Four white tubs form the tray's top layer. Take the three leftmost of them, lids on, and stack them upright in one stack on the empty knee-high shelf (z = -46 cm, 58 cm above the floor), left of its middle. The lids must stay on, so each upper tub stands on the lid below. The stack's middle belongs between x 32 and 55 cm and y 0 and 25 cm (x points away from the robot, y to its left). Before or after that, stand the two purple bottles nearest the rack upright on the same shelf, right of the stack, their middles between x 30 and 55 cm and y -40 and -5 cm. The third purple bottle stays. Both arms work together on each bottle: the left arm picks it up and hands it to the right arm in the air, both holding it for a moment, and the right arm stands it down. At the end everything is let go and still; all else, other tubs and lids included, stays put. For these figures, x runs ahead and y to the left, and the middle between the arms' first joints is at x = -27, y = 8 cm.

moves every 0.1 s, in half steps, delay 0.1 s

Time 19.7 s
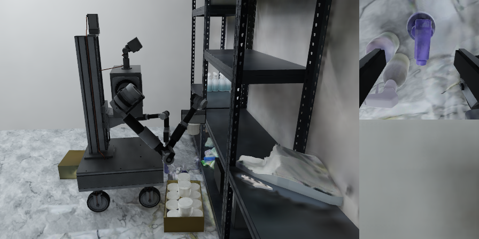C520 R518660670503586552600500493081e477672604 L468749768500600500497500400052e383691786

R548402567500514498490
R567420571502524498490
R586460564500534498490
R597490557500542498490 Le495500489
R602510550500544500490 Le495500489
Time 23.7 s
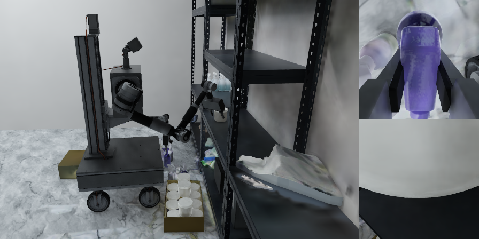C520 R557653693535585539576499435083e491657621 L467750767499600500492500400017e386691784

R423488458500468500500 L521378493503500510490
R421488470500458500500 L534380488504502517490
R421486474500458500500 L553390467501516510490
R421486474502458500500 L557404447499530506490
R420496478504458499500 L555424437498540500490
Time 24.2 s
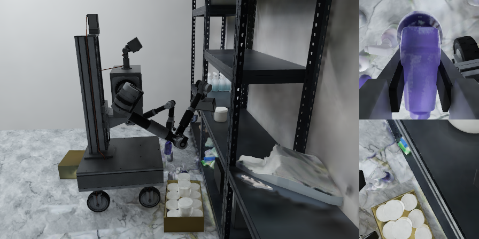C520 R535650684518585550594499466083e486664613 L475721761488599504481501402017e409691778

R418506479506458497500 L553440430497544496490e591484500
R429546491521468497500 L547448430497544496490e586480505
R439580504533478496500 L549448434497544496490
R452610510536488499500 L547448434497546496490
R465618518538496501500 L547446432497546496490
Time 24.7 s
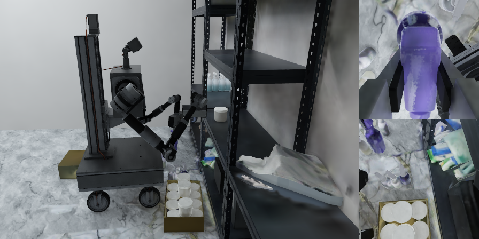C520 R518663684507570571600497493083e466678604 L487707743492600504443499418017e432685775

R467626518538498503500 L547446432497544496490
R467624520540498501500 L547446432495544495490e587456497
R469616518536498501500 L547446432495544495490e590450504
R472608516534498502500 L549446434497546496490
R480578512526498503500 L547448434499546496490
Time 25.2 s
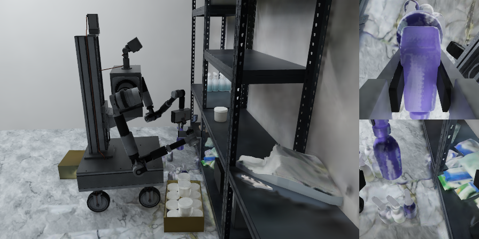C520 R511693689505542591600498496083e431691596 L499693725496600502414498449017e452674771

R485556508516500502500 L546446429497544496490
R493526505508500501500 L543448435497540496490e574434491
R496508501 L540452441496538498490e573432499
L533464460498528498490
L524474473500518498490
